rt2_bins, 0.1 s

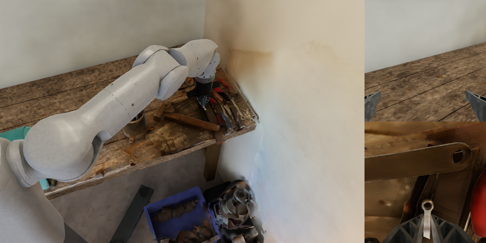R 290 -671 18, -6 -3 -100, 8 -100 2, 6. L 260 499 221, 84 -48 -26, -50 -87 -1, 83. Camera -357 -321 846, 57 -22 -79, -37 -93 0

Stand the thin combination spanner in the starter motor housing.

0 129 128 128 128 127 128 255 128 128 128 128 128 128 0
